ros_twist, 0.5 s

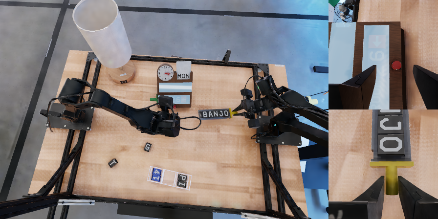R 68 -291 62, -7 63 -77, 99 16 4, 14. L 54 8 85, 66 -44 -61, -70 -7 -71, 44. Camera -241 29 905, 34 2 -94, 7 -100 0

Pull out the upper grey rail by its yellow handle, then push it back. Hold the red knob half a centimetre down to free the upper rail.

right_twist: {linear: {x: -0.004, y: 0.043, z: -0.006}, angular: {x: -0.17, y: 0.07, z: -0.03}}
right_gripper: {position: 0.000}
left_twist: {linear: {x: 0.000, y: 0.000, z: 0.000}, angular: {x: 0.00, y: 0.00, z: 0.00}}
left_gripper: {position: 0.045}
